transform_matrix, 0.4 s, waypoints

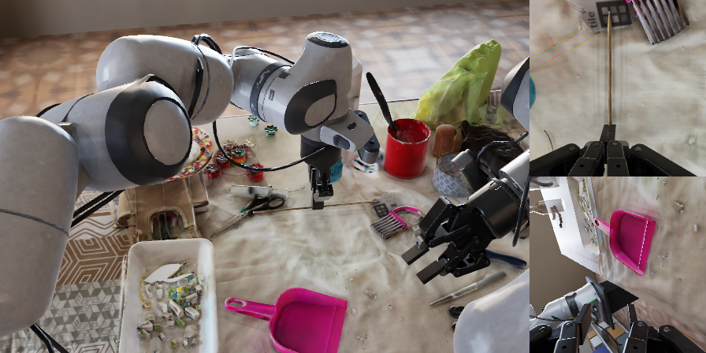R 281 -258 162, -17 84 -52, -18 -55 -82, 42. L 583 -183 34, 0 0 -100, -100 4 0, 2. Camera -349 82 887, 76 -13 -63, -17 -99 0
right matrix: 0.968 -0.183 -0.170 0.281 0.044 -0.547 0.836 -0.258 -0.246 -0.817 -0.522 0.162; gripper: 0.042
left matrix: -0.044 -0.999 -0.004 0.583 -0.999 0.044 -0.005 -0.183 0.005 0.004 -1.000 0.034; gripper: 0.002

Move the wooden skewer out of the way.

right matrix: 0.966 -0.196 -0.171 0.281 0.037 -0.547 0.836 -0.258 -0.257 -0.814 -0.521 0.162
left matrix: -0.010 -1.000 -0.003 0.601 -1.000 0.010 -0.004 -0.193 0.004 0.003 -1.000 0.026; gripper: 0.000
